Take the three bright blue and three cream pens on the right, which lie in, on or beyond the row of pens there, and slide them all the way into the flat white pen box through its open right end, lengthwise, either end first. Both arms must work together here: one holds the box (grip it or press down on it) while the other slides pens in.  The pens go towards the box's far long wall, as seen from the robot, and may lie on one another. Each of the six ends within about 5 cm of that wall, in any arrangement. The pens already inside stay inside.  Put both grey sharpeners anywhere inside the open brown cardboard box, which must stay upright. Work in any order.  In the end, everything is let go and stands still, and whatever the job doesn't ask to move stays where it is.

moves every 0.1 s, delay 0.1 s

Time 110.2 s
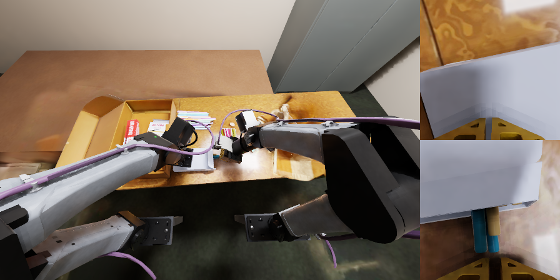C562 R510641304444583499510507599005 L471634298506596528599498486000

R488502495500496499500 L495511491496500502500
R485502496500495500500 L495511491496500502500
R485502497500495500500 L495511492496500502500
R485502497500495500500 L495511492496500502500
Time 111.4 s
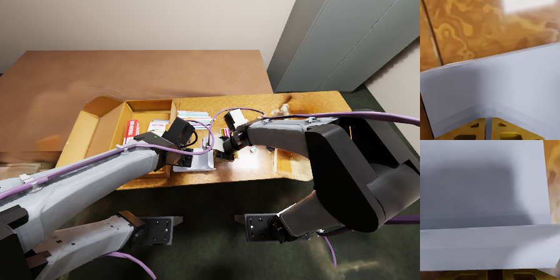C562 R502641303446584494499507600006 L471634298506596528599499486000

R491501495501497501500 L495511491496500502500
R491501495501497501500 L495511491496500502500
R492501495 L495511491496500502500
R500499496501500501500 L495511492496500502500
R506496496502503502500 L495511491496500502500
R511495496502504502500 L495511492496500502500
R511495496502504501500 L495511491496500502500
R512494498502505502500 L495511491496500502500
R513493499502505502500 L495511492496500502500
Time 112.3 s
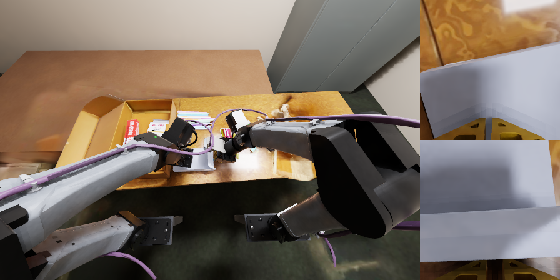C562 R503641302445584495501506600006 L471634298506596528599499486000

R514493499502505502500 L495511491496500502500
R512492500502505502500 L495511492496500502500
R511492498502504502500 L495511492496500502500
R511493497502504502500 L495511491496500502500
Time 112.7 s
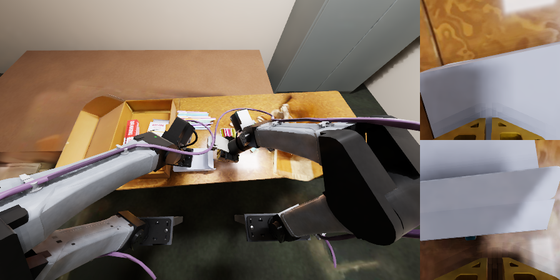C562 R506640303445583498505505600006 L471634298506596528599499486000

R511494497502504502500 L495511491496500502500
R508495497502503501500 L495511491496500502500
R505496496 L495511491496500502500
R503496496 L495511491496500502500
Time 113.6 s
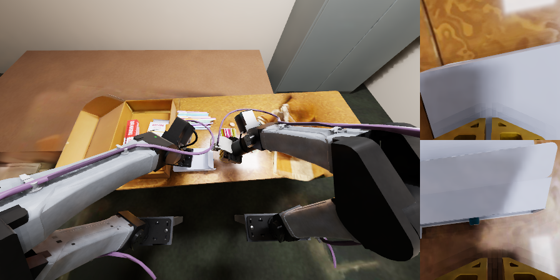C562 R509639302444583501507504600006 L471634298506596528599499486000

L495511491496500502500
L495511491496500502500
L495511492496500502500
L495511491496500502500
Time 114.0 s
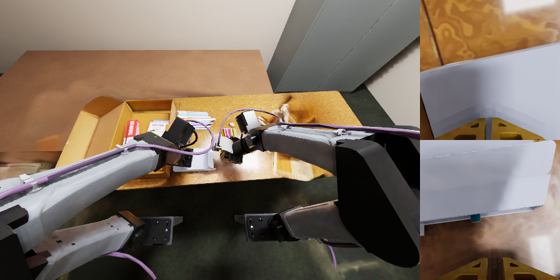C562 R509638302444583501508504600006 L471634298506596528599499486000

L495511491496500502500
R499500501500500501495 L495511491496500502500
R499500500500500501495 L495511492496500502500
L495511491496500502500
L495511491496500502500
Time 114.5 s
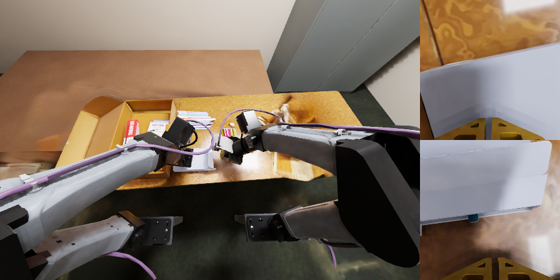C562 R509638302444583502508503600000 L471634298506596528599499486000

L495511491496500502500
R499504495497500500506 L495511491496500502500
R500509491495499499500 L495511491496500502500
R500511489495499499500 L495511491496500502500
R500512487494499499500 L495511492496500502500
R500514486493498498500 L495511491496500502500
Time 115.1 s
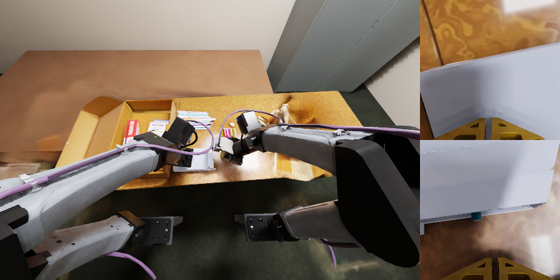C562 R510639301444583501508504600000 L471634298506596528599499486000

R499514487493498498500 L495511491496500502500
R498510491495499499500 L495511491496500502500
R498505495497499500500 L495511491496500502500
R498504496 L495511491496500502500
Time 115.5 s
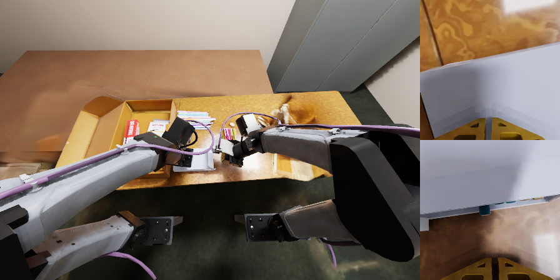C562 R510641300445584499508507599000 L471634298506596528599499486000

R498503496 L495511491496500502500
R498503496 L495511491496500502500
R497503496 L495511492496500502500
R493504496498497500500 L495511491496500502500
R488504496498495500500 L495511492496500502500
R485504496498494500500 L495511491496500502500
R483502497499494500500 L495511492496500502500
R483502498499494500500 L495511491496500502500
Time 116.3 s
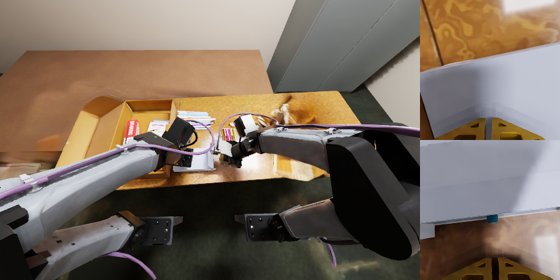C562 R509641299445583497506507600000 L471634298506596528599499486000

R483502499499494499500 L495511491496500502500
R483502501499494499500 L495511491496500502500
R484502501500494499500 L495511492496500502500
R485502501500495499500 L495511492496500502500
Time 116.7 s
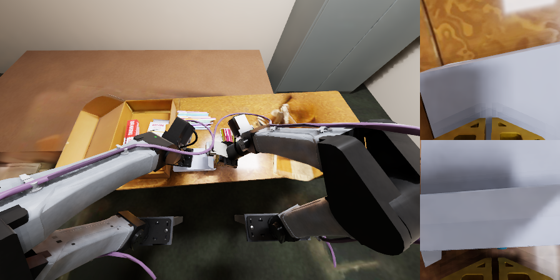C562 R504641298444583494500507600000 L471634298506596528599499486000

R485502501500495499500 L495511491496500502500
R488502502500496499500 L495511491496500502500
R493501502 L495511491496500502500
R494501502 L495511491496500502500
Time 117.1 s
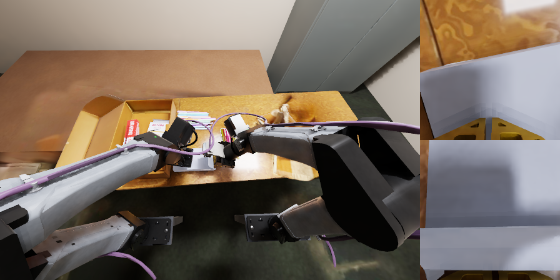C562 R502641297444583492497507600000 L471634298505596529599499486000

R494501502 L495511491496500502500
R494501502 L495511491496500502500
R494501502 L495511491496500502500
R502498504501501499500 L495511491496500502500
R509496504502503500500 L496511491496500502500
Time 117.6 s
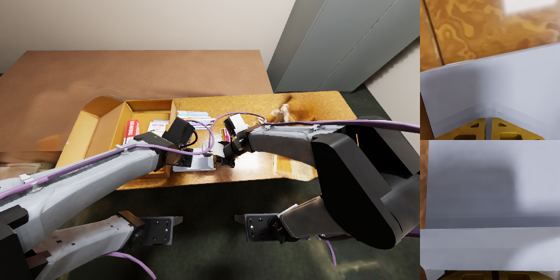C562 R502641297445583491497508600000 L470634299505596529599499486000

R514495505503505500500 L496511491495500502500
R514495504503505500500 L496511491495500502500
R516493504503506500500 L496511491495500502500
R517493502503506500500 L496511491495500502500
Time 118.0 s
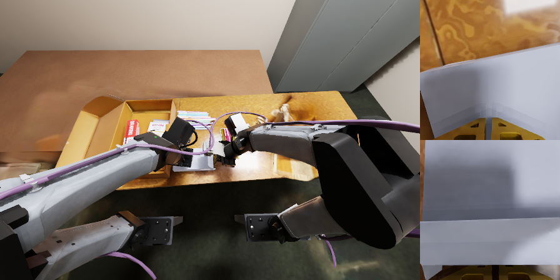C562 R502641298445583492498508600000 L470634299505596529599499486000

R518494502503507500500 L496511491495500502500
R519495501503507500500 L496511491495500502500
R518495501502506500500 L496511491495500502500
R518495502502506500500 L496511491495500502500
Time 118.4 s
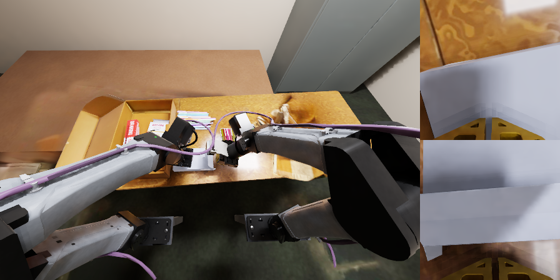C562 R505640298444583496502506600000 L470634299505596529599499486000

R516495501502506500500 L496511491495500502500
R514496499502504500500 L496511490495500502500
R511497497502503500500 L496511491495500502500
R510497498501503500500 L496511491495500502500
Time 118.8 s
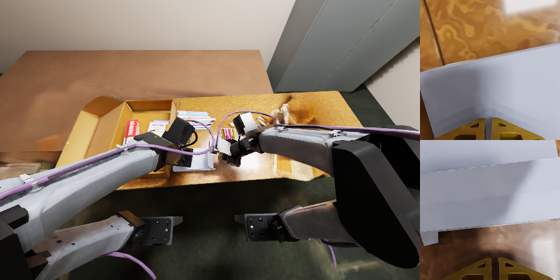C562 R507639299444583498505505600000 L470634299505596529599499486000

R509498498501503500500 L496511491495500502500
R509498499501503500500 L496511491495500502500
R509498498 L496511491495500502500
R507497499 L496511491495500502500
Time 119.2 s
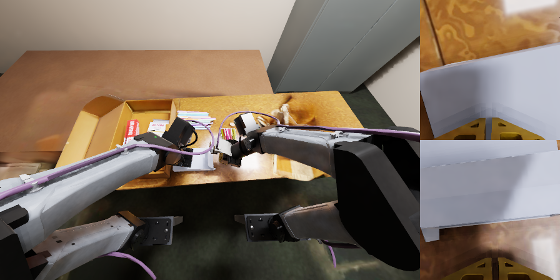C562 R508639299444583499506505600000 L470634299505596529599499486000

R504498500 L496511491495500502500
L496511491495500502500
R501502499 L496511491495500502500
R501502499 L496511491495500502500
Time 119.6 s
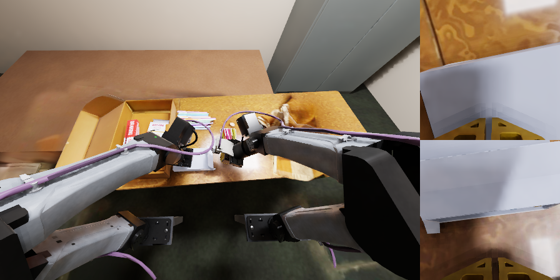C562 R509638299443582501507504600000 L470634299505596529599499486000

L496511491495500502500
L496511491495500502500
L496511490495500502500
R509489503500498502540 L496511490495500502500
R518477506501496504540 L496511491495500502500
R515476506501495504540 L496511491495500502500
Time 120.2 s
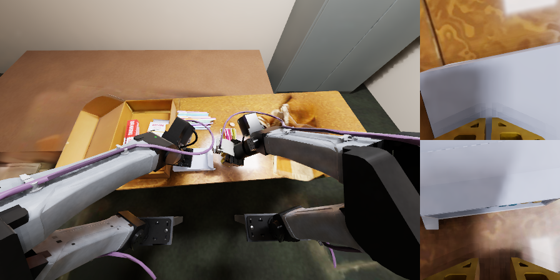C562 R512638300443582501508504600028 L470634299505596529599499486000

R513465507502492507521 L496495491495500502500
R513460506501490509512 L496479491495500502500
R519455505500489510500 L496463491495500502500
R521452504500489511500 L498449494
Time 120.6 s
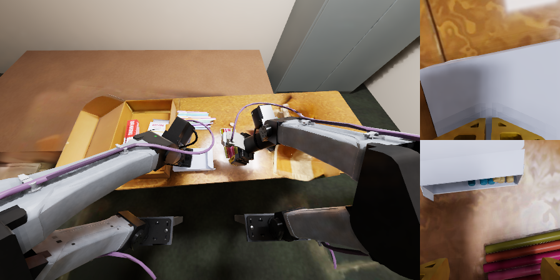C562 R519630304440580502506502600059 L470633298504596526599500486000

R510465496498489509500 L499441496
R500480489496491507500 L497440493
R494491486494493505500 L495456490
R493494489494495504500 L491460483497500501540
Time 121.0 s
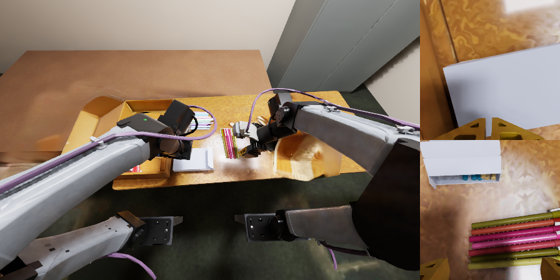C562 R525621307436577501500498600059 L471618300504596528599500486000

R493494493496496504500 L489461479497500501540
R493495495496497504500 L489458480498500500540
R495496497497498503500 L489459481500500499521
R496498498497499502500 L489466481499500499513
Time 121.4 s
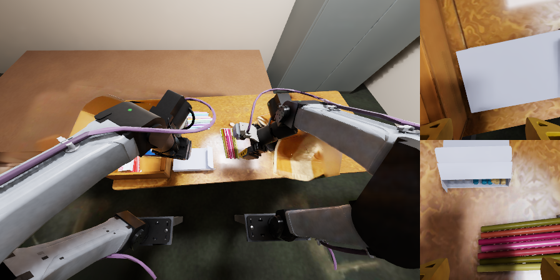C562 R524620305435576498497501600059 L469609297503597526599500486051

R497498499 L490472481
R498499499 L491476483
L493478485
L494478487
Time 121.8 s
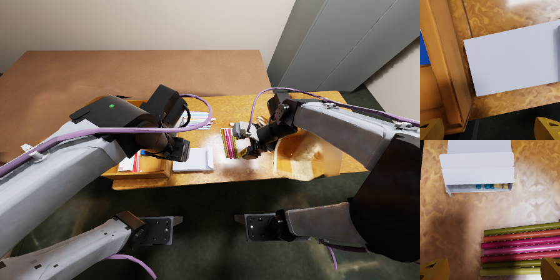C562 R523620305433575496497503600059 L467604293503597525599501486059

L494477488
L494477489
L494478489
L495480490
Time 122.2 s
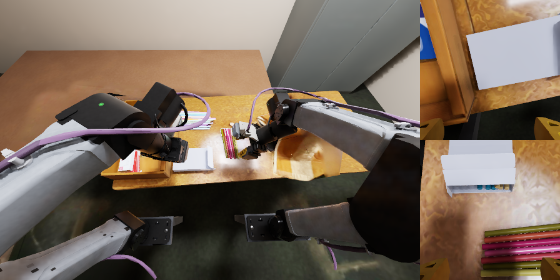C562 R523620305433574495496503600059 L467601292502597524599501486059

L496483492
L497485493
L497485494
L497485494
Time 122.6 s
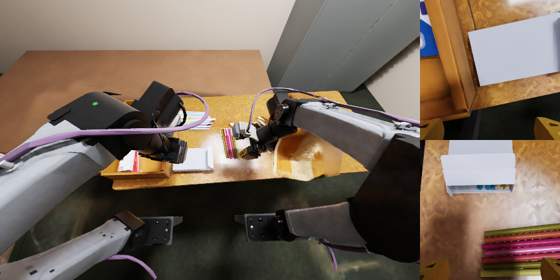C562 R523620305433574495496503600059 L466600291502597524599501486059

L498485494
L498488495
L499493496
L500499498
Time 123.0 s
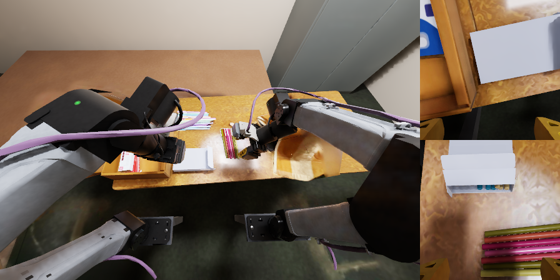C562 R523620305433574495496503600059 L465597290503596526599500486059

hold
hold
hold
hold
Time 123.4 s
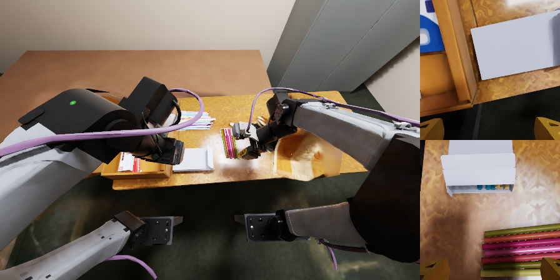C562 R523620305433574495496503600059 L465596289503597525599500486059

hold
hold
hold
hold
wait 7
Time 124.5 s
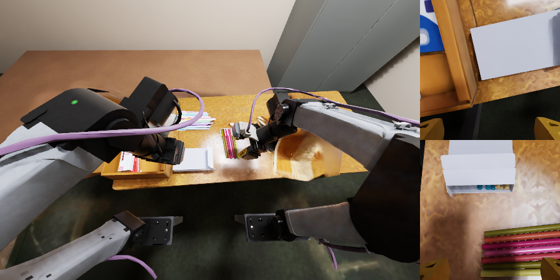C562 R523620305433574495496503600059 L465597289503597525599500486059

done
